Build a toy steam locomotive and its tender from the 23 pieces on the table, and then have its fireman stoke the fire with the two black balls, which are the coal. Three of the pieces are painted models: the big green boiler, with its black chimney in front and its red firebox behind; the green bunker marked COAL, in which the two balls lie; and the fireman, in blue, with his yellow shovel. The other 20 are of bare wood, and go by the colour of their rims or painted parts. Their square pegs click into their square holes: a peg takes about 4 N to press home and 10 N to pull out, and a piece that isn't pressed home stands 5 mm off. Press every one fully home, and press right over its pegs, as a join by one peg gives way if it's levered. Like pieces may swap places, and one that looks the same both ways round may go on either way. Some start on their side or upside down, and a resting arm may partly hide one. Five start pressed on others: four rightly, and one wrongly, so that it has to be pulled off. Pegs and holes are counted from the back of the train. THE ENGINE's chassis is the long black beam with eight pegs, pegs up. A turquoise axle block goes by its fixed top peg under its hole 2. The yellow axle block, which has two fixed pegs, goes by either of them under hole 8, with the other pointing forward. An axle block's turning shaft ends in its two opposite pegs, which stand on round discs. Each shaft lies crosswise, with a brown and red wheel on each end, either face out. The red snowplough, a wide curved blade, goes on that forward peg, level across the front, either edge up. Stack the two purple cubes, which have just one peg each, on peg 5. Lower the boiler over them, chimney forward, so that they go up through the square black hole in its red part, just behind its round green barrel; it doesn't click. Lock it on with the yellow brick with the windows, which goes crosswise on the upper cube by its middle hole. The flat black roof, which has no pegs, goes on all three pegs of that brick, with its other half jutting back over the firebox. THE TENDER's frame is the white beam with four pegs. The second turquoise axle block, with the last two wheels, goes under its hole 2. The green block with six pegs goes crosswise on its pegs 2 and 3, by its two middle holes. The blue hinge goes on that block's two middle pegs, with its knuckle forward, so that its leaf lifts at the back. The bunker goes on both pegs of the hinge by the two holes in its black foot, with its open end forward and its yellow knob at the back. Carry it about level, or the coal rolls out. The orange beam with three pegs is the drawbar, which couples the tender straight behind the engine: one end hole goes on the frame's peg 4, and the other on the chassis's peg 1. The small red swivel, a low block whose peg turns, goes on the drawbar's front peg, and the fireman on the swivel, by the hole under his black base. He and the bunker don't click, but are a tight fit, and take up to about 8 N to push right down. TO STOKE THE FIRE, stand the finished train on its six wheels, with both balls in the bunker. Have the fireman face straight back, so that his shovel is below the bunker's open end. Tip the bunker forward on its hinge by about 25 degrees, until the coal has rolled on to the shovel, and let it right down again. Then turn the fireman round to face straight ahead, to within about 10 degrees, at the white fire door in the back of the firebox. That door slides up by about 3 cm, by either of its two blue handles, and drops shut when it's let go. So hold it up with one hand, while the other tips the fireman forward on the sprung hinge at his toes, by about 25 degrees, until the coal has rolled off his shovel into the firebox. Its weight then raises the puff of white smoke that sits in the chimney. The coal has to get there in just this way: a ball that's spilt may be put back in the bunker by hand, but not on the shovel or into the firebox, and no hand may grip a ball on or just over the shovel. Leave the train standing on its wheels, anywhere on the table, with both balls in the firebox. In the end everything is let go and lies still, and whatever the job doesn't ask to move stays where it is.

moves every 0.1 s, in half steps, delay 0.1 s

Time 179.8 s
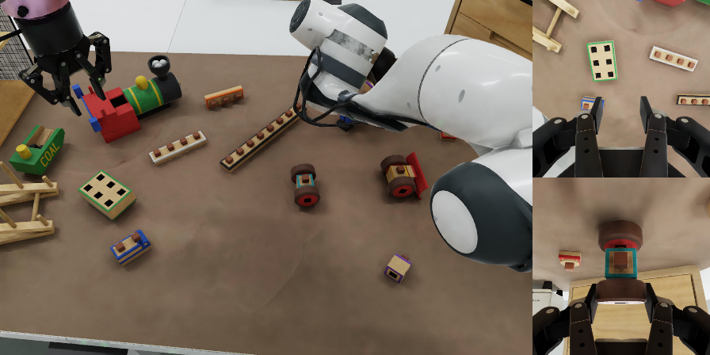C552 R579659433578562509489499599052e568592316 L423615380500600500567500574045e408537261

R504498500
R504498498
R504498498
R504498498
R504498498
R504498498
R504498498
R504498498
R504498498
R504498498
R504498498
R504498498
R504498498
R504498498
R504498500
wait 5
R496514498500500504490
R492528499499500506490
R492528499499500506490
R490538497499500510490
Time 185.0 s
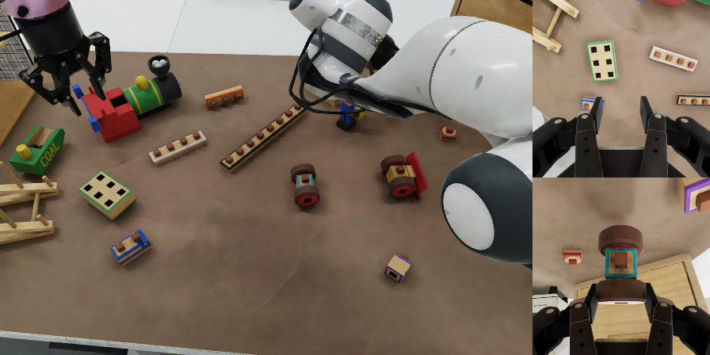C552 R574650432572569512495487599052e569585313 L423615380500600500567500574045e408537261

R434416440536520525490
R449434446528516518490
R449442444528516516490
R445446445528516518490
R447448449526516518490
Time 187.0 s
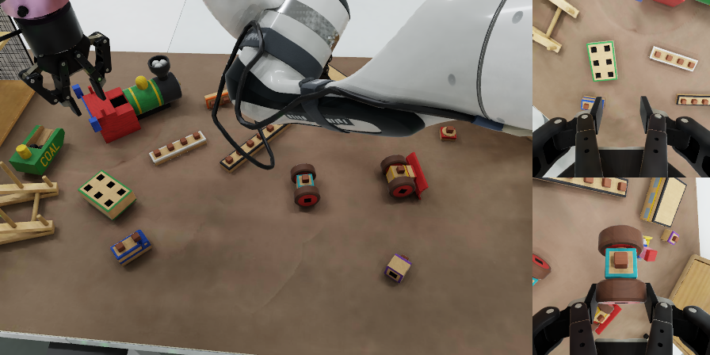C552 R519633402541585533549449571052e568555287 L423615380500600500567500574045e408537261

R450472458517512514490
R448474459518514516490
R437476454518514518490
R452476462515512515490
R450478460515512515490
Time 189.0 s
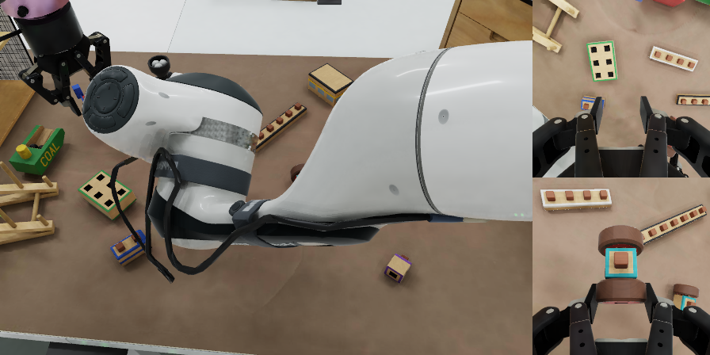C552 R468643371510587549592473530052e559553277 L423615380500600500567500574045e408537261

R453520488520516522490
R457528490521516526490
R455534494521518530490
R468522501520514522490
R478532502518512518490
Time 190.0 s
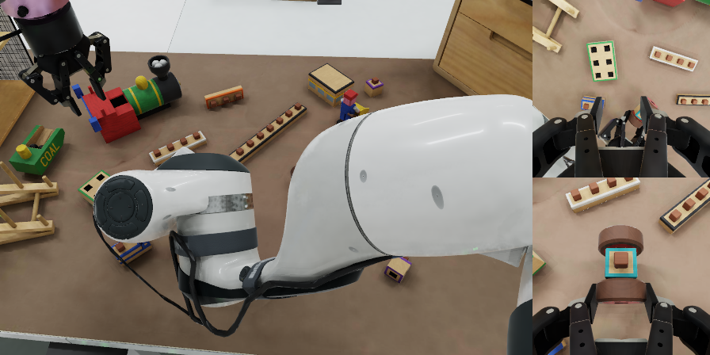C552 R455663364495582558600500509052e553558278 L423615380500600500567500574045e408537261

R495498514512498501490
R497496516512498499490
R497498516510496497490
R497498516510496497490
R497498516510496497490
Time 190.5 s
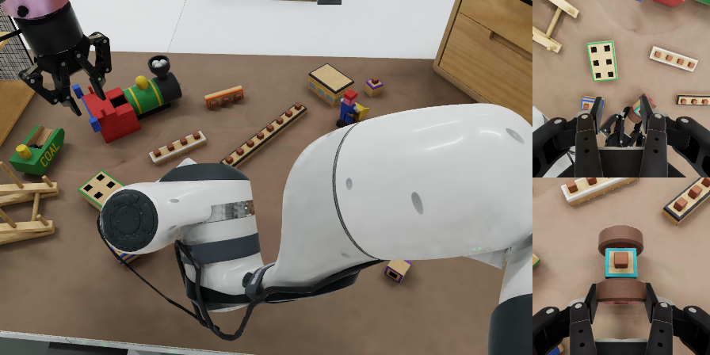C552 R454667364494581558600502507052e551560279 L423615380500600500567500574045e408537261

R495496516512496497490
R495492516512496497490
R495486516512496497490
R496480518512494497490
R496478518510494497490
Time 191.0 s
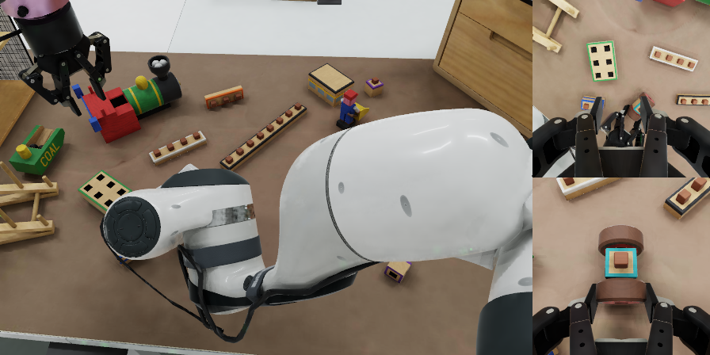C552 R455670364494581558600502507052e550561279 L423615380500600500567500574045e408537261

R496478518510494497490
R495480514510496497490
R495482511508498499490
R495486507
R498490504
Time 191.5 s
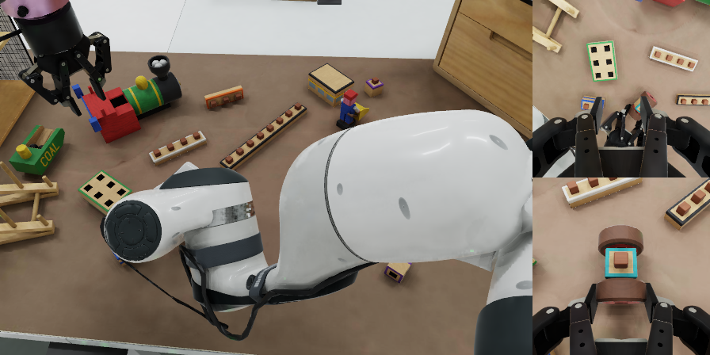C552 R454668365494579561600501509052e550561279 L423615380500600500567500574045e408537261

R500494502
R504496502
R504498500
R504500500
R504500498
R504500498
R504500498
R504500498
R504500498
R504500498
R504500498
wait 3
R502506496
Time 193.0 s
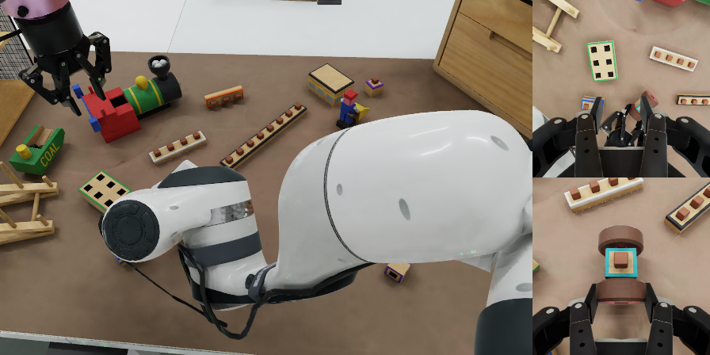C552 R454667366494578562600501509052e550561278 L423615380500600500567500574045e408537261

R502512496502502498490
R502514496
R502514496
R498516498
R498516500
R498516502
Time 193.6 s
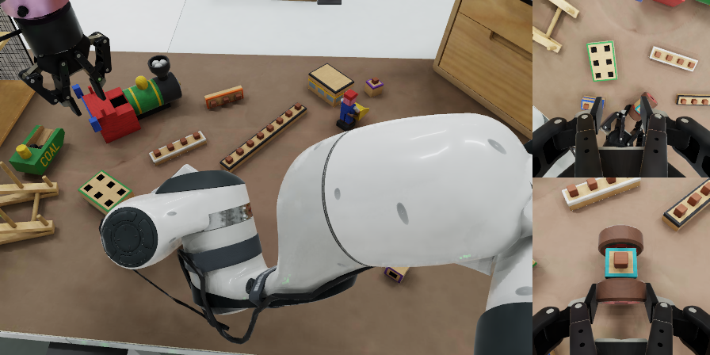C552 R454668365495578563600500508052e550561278 L423615380500600500567500574045e408537261

R498518502
R496516502
R496514502
R494514505
R494514505
R494514505
R494512505
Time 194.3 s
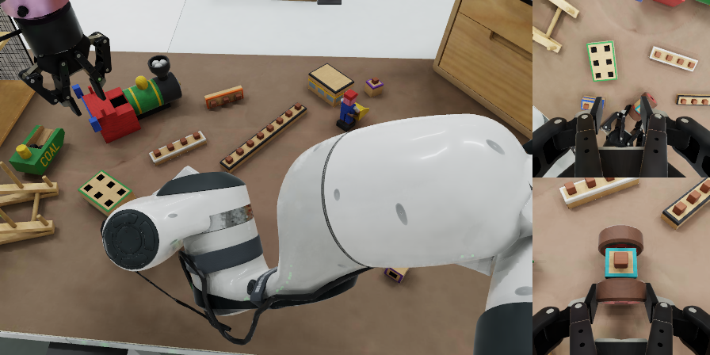C552 R455669365495578563600499508052e549561278 L423615380500600500567500574045e408537261

R492508505
R492504505
R490500505
R490498505
R492498505
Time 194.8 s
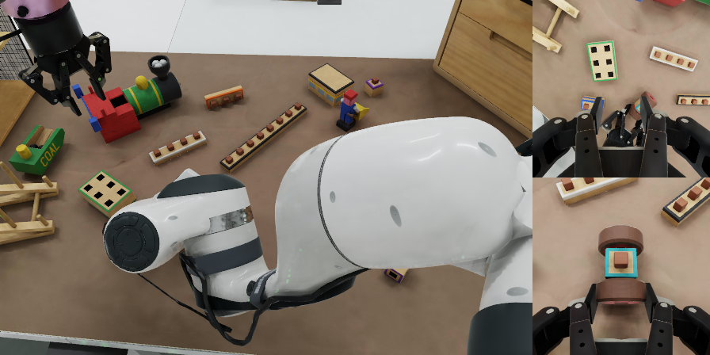C552 R455670365496578563600499508052e549562278 L423615380500600500567500574045e408537261

R494500503
R496500500
hold
hold
hold
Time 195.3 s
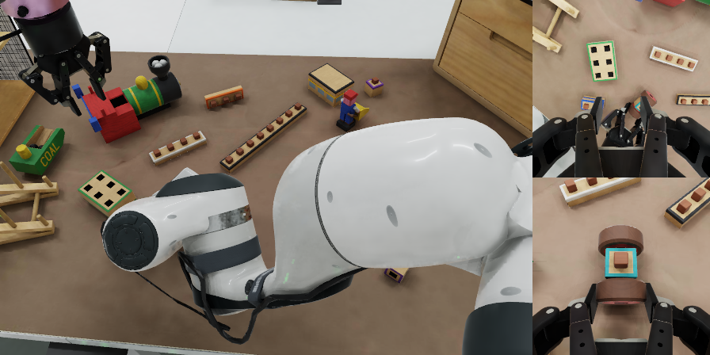C552 R454670366495578563600500508052e549562279 L423615380500600500567500574045e408537261

hold
R500500500500500500514
R502500500500500500514
R502500500500500500514
R502500500500500500509
hold
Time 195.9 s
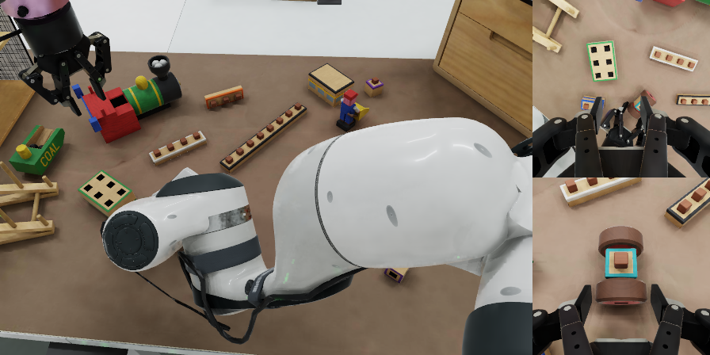C552 R454670366495578563600500508066e549562278 L423615380500600500567500574045e408537261

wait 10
R500470498 L523508510502492498509
R502440498 L546516522506482495509
R502422498 L557522529505480493508
R508404497496500498500 L565522530507476491500
R518398494492502497500 L565520530507474487500
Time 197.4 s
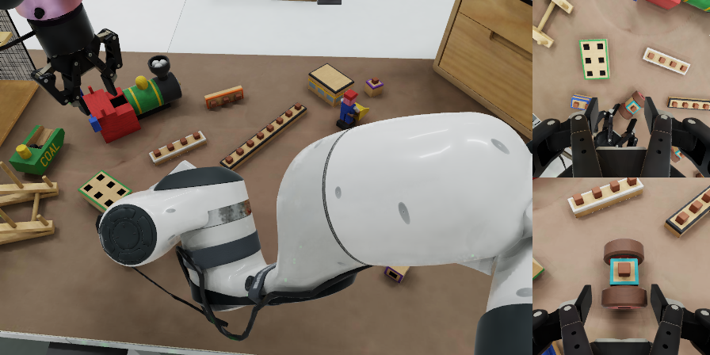C552 R453664367493576564600501509066e550560277 L427616382500600502562498579054e409537262

R523396492489502495500 L565516530507470487500
R538400495485502493500 L567514530507468485500
R552406495481502494500 L567512530507468485500
R562412496477502494500 L569510530506468483500
R551440491480502496500 L552506523503476488500
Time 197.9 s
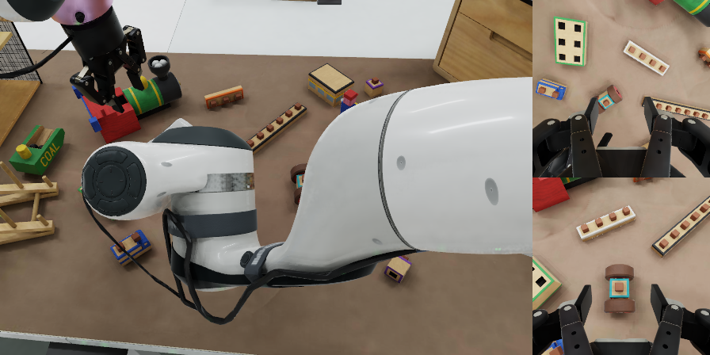C552 R456646368494579561600502508066e557554274 L438619388505600508546491588054e410537266

R563450490480502496500 L552506523503476488500
R573458487477500494500 L557504527503476486500
R587456488475500494500 L565504534505472484500
R573464485479500494500 L555502527503478488500
R579466485482500496500 L557502529503478486500
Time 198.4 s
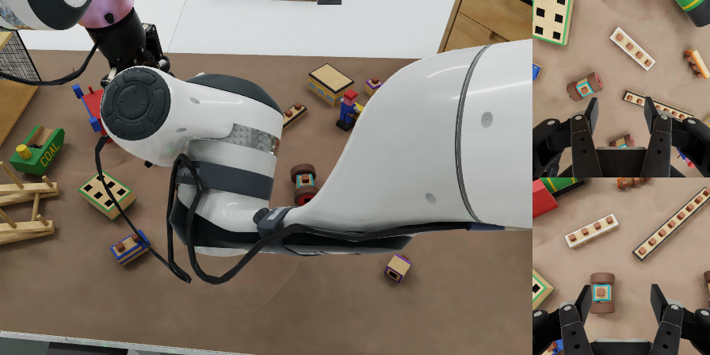C552 R465635372495584554600503506066e565549273 L446621392509599512530486594054e410537268

R585470482480500496500 L559500533503476486500
R595472483478500496500 L566500536505472484500
R579478483482500496500 L555500529503478486500
R583478484482498496500 L557502531501478486500
R587482482482498496500 L559504533501476484500
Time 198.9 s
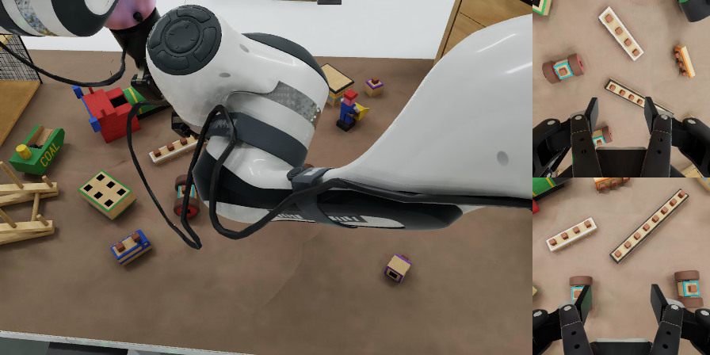C552 R478629375496588548600503504066e572545270 L455622396513598517515481597054e411538271

R597482485478498496500 L566504536502472482500
R579486483482498498500 L553504531501480484500
R583486484482498498500 L555506529501478484500
R587488484482498498500 L555506531501476484500
R597490485480500498500 L563506534502472482500
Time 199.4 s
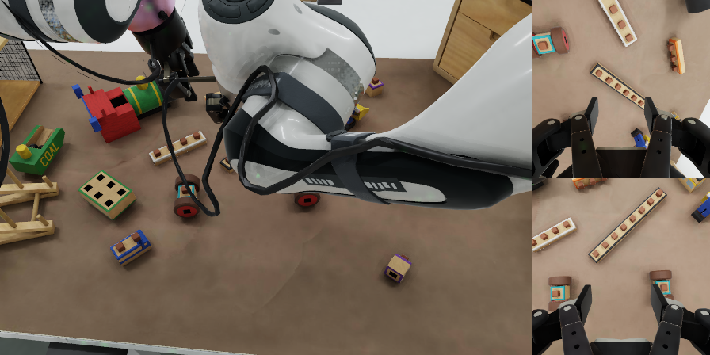C552 R492625377497591542600502503066e578542267 L463623400518596521499479598054e412538275

R577492483484498497500 L553504529501480486500
R579490485484498499500 L551508529501480484500
R581492482482498500500 L551510531500476482500
R593492485480498500500 L555514535500472480500
R575494485484498499500 L547512526499480484500
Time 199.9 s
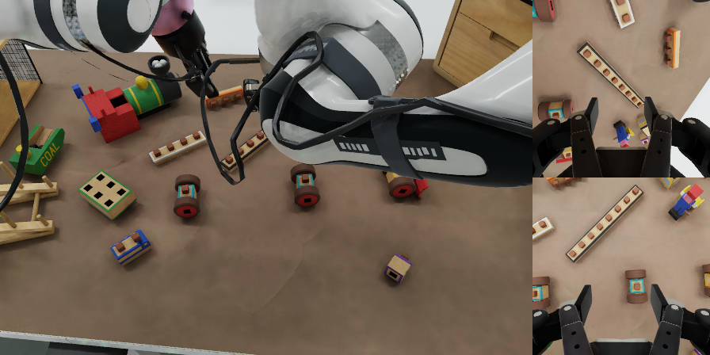C552 R506623380498593536600502501066e582541265 L472625404522594525483478596054e413539279

R577494485484498499500 L549516526499480484500
R577496483482498500500 L549516528498478482500
R587496486480496500500 L553520531498474480500
R569496484484496501500 L543516526499480484500
R571494485484496501500 L543520526499478484500
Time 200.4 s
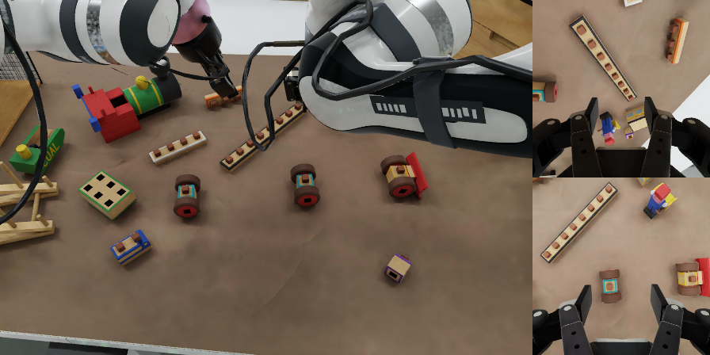C552 R522622383500595531600501500066e586540263 L479629408526592529468480593054e414541284

R573496483482496502500 L543524526498476482500
R583494486480498502500 L545530528498474480500
R565494484484498503500 L536524521499480484500
R567494488484498503500 L534532519498480482500
R567494488482496504500 L532536519498478482500
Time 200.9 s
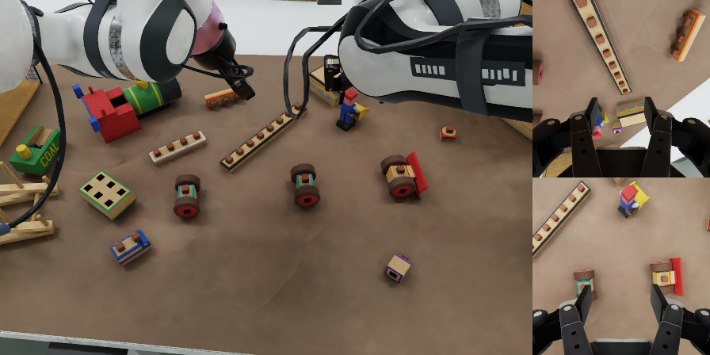C552 R537621386501597525600500498066e589539262 L485634411530590533454484587054e415542289

R577494489480496504500 L532544519498474480500
R559492489484496503500 L525538514499480484500
R560488492484496503500 L521544510496480482500
R560486494484496503500 L519548510496478482500
R570486500482496506500 L519556510496474480500
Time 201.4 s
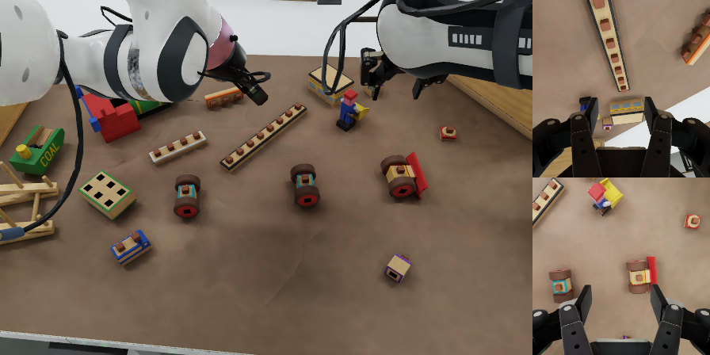C552 R551621388502598519600499497066e591539262 L490640414535586536441490580054e416545294

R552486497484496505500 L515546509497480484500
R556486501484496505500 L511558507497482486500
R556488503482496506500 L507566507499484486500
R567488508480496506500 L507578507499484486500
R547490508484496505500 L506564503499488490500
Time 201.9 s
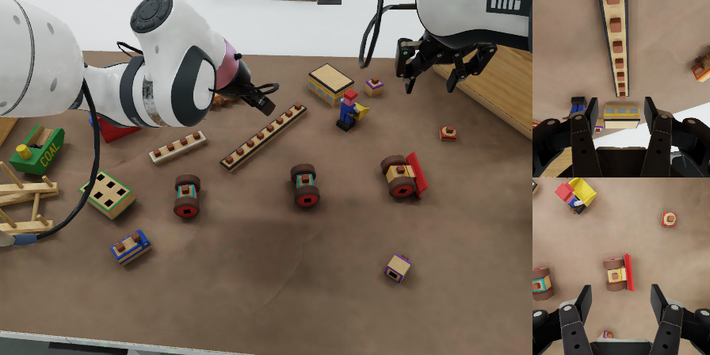C552 R566620389502599514600498497066e593539263 L493650415539583539432497573054e418548299

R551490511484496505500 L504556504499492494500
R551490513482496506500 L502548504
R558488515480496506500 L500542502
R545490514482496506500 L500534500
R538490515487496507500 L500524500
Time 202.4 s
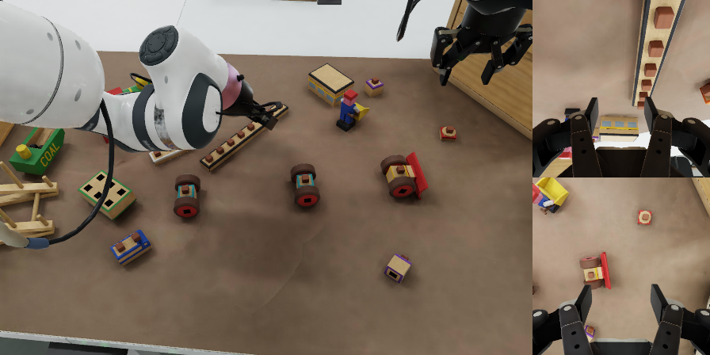C552 R580618391503600507600497495066e594540266 L494660416540582541429500570054e419551305

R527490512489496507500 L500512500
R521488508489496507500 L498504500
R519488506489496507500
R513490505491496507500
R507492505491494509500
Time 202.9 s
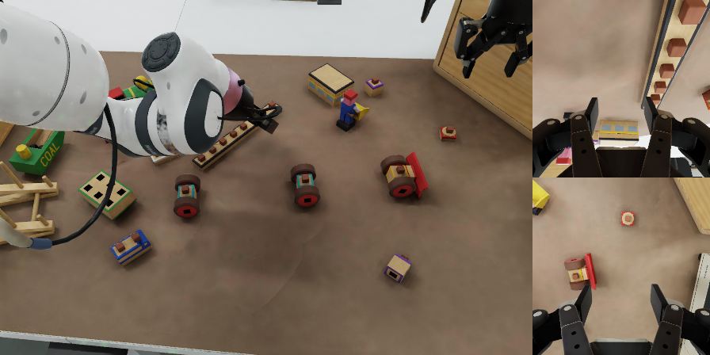C552 R589617393504600504600497495066e595541270 L494662416540582541428500570054e419552306

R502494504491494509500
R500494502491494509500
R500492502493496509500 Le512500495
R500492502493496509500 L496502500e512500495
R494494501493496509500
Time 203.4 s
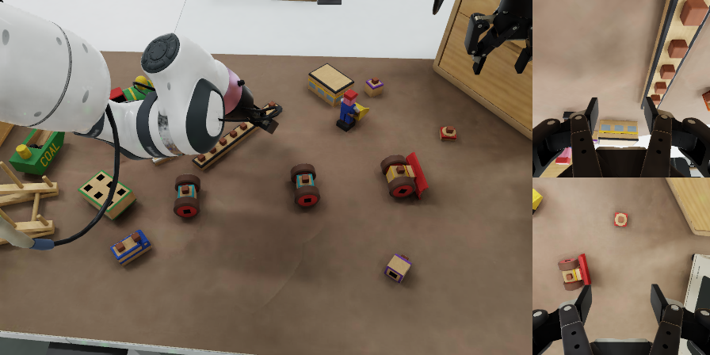C552 R593616394504600503600497495065e595541271 L494663415540582541428501569054e420552306

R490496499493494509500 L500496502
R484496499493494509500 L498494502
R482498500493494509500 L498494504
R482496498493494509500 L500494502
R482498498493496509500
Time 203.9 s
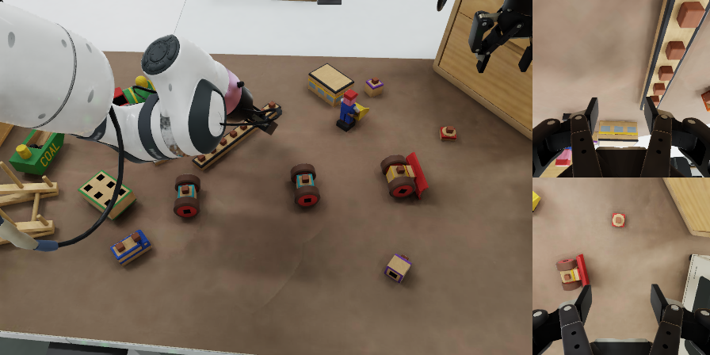C552 R594615395503600502600497495065e595542272 L493663416539582541428499570054e421552306

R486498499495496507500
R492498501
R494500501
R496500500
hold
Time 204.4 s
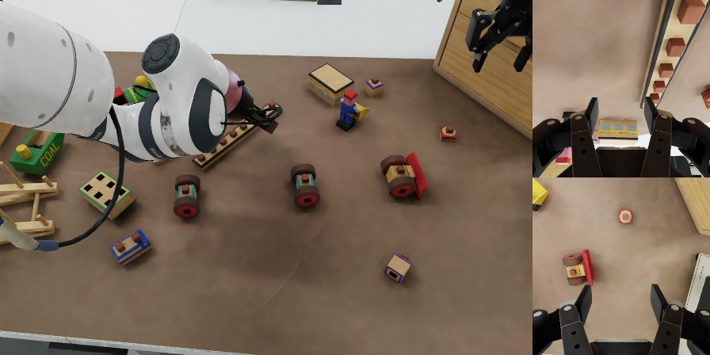C552 R592615395500600499600500497065e595542274 L494662416540582542428499570054e421552305

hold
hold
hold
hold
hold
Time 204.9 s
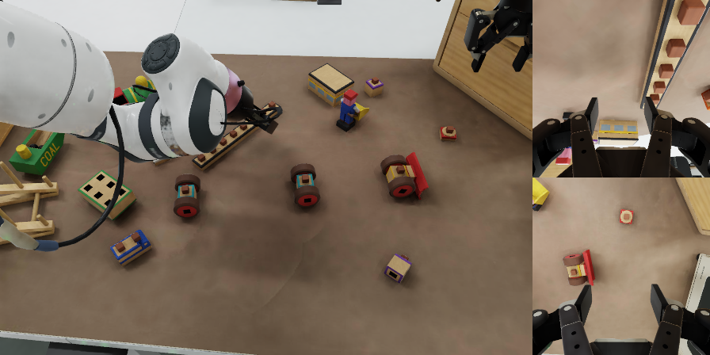C552 R592615395500600499600500497065e595542274 L494662416540582541428500570054e421552305

hold
L472488497494500505500
L443476495491500507500
L423464493489500511500
L413466490487500513500
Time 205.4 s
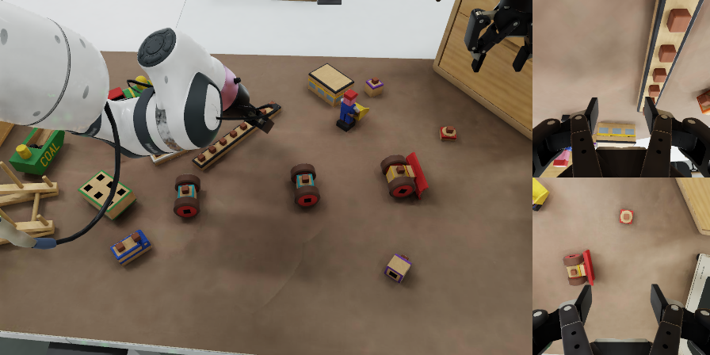C552 R592615395500600499600500497065e595542274 L490662416538584538428501570054e420551304

L416476486487500515500
L424490483488502517500
L436500484489500515500
L450506485491498513500
L467514489495498509500
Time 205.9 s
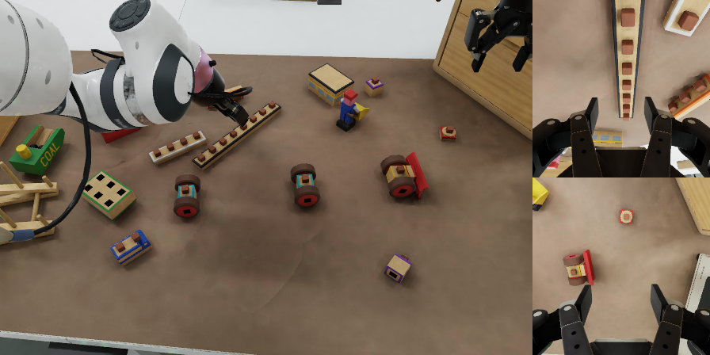C552 R592615395500600499600500497065e595542274 L477657415532589531429501571054e417547299

L479520490497496506500
L487526491498496504500
L489530493
L489532495
L492534499
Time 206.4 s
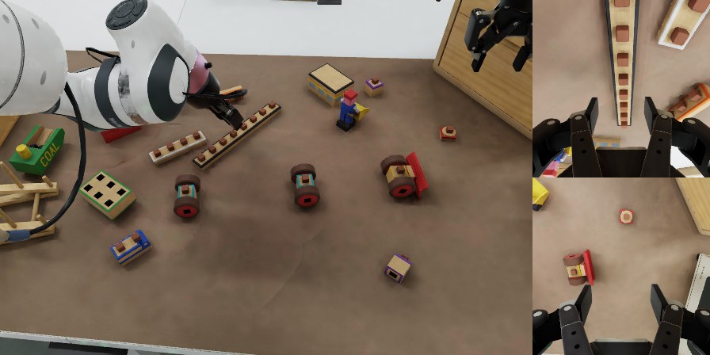C552 R592615395500600499600500497065e595542274 L475659413531591529430501571054e417547299

L492530503
L494524505
L495518507
L495514509
L495514509504496502500
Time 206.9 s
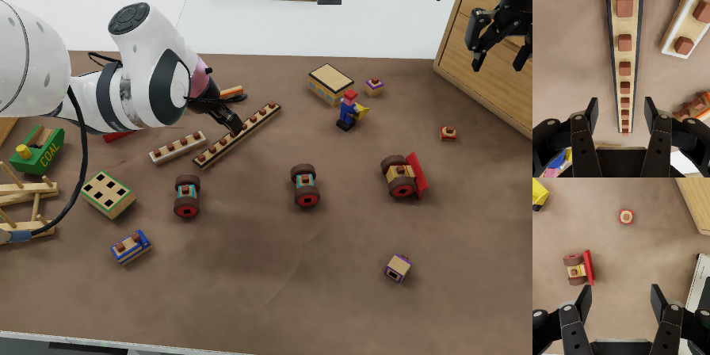C552 R592615395500600500600500497065e595542274 L475662413530591527430502571054e417548300

L495514509504496502500
L495512507
L498510504
L500504500
hold
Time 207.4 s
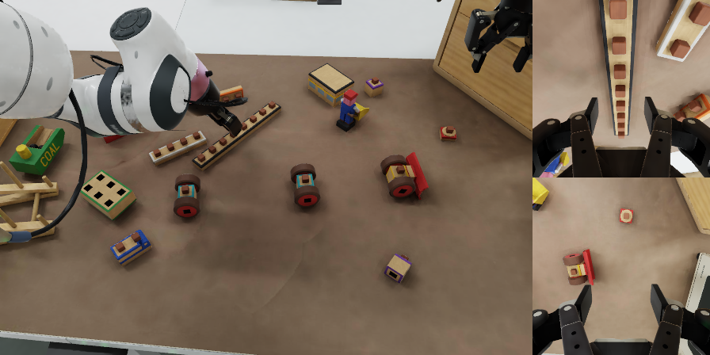C552 R592615394500600499600500497065e595542274 L474663414529591529429500570054e417548301

hold
hold
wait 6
L500514498
L500528498
L500532500
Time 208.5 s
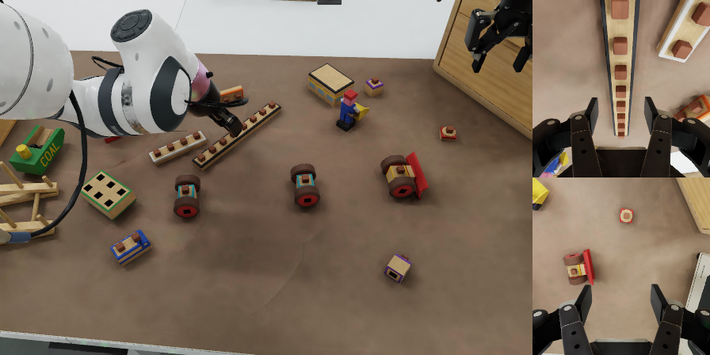C552 R592615394500600499600500497065e595542274 L474664413529591530428500570054e417548301

L500538502
L503538506
L505536506
L505532508
L505528508
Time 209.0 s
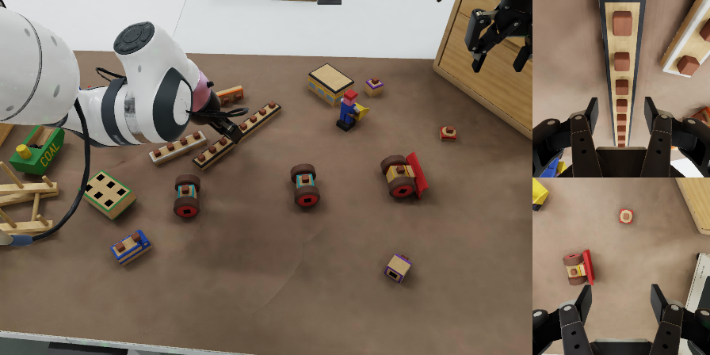C552 R592615394500600500600500497065e595542274 L474669413529591530428500569054e417550303

L503526508
L503524508
L503524508
L503520508
L503516508
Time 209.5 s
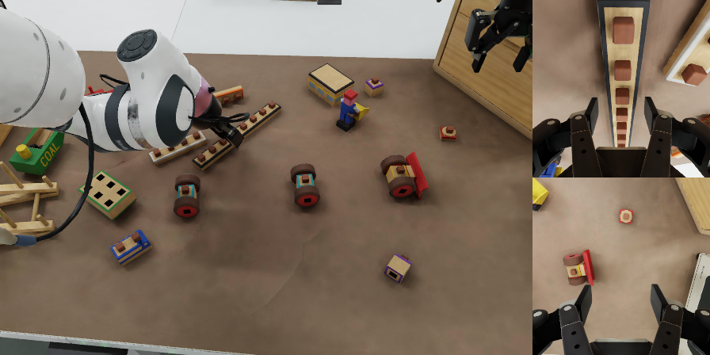C552 R592615394500600500600500497065e595542274 L474672413529591530428500569054e417551305

L503512508
L503510508
L503508508
L503506506
L505502506
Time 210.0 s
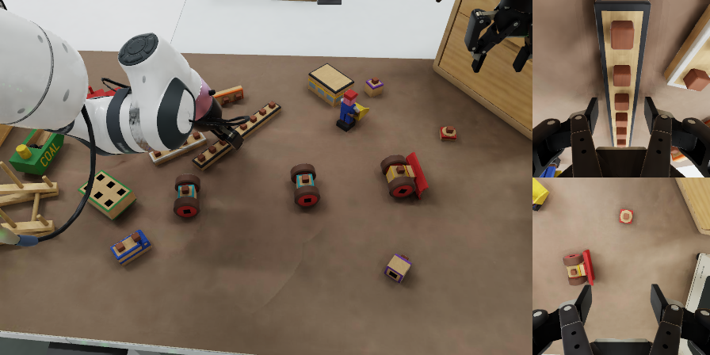C552 R592615394500600500600500497065e595542274 L474673413529591530428500569054e417551306

L505500506
L505498506500500500460
L504498504500500500460
L502498500500500500460
L502500498500500500464
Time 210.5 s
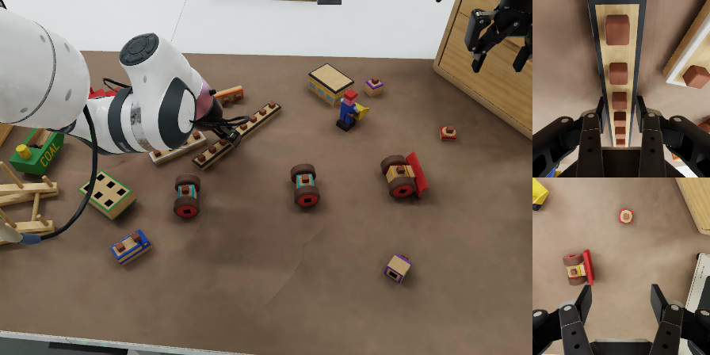C552 R592615394500600500600500497065e595542274 L474674414529591530429500570034e418552306

L502500498498500500468
L502500498498500500468
L502500498498500500468
hold
hold
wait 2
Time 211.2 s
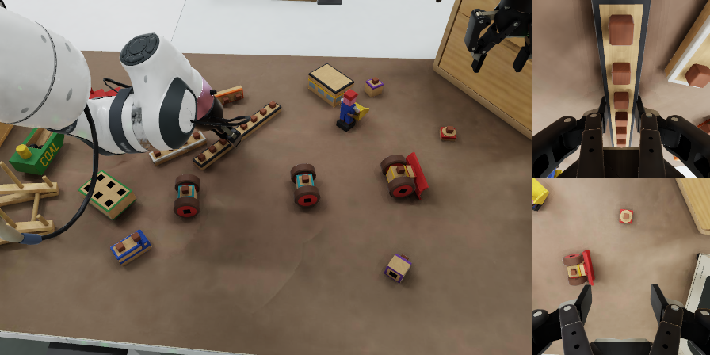C552 R592615394500600500600500497065e595542274 L474674414529591530428500570032e418552306

hold
L496500498
L496500498
L496500498
L496502498
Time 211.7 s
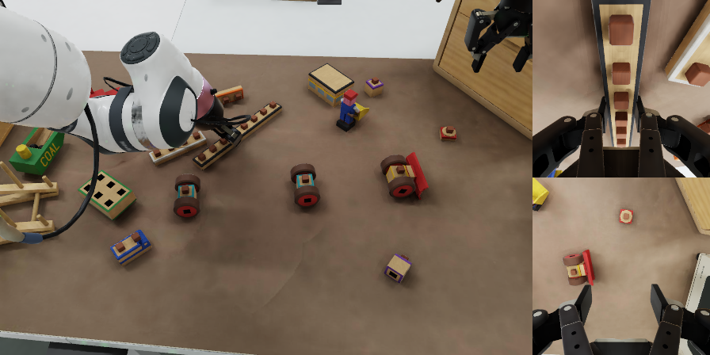C552 R592615394500600500600500497065e595542274 L475673414529591529429500570032e418552306

L498502498
L498502498
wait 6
L502460496500502500490
L505420493500506500490
L534392473500520500490
L562374456500534502490
L579392442500538500490
